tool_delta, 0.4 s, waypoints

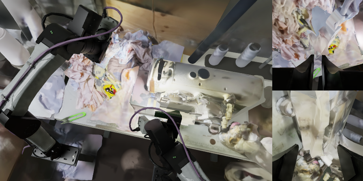R 159 737 187, 17 65 74, 13 -76 63, 79. L -135 582 405, 28 80 53, 82 9 -57, 14. Camera 867, 0 91 40, 100 0 0

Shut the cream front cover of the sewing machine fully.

R505502521500500501501 L450458466505502491486
